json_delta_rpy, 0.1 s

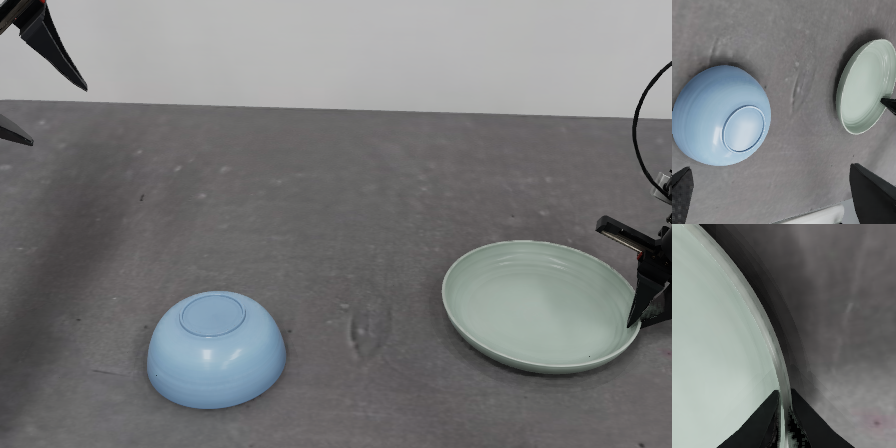R 353 -317 26, 8 35 -94, -25 -90 -35, 3. L 339 231 247, 16 -62 -77, 25 -72 64, 66. Camera -338 -62 592, 83 5 -56, 6 -100 0

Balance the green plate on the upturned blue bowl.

{"right": {"position": {"x": 0.3, "y": -0.6, "z": 3.7}, "rotation": {"roll": -0.4, "pitch": -0.1, "yaw": 0.2}, "grip": 0.00}, "left": {"grip": 0.79}}
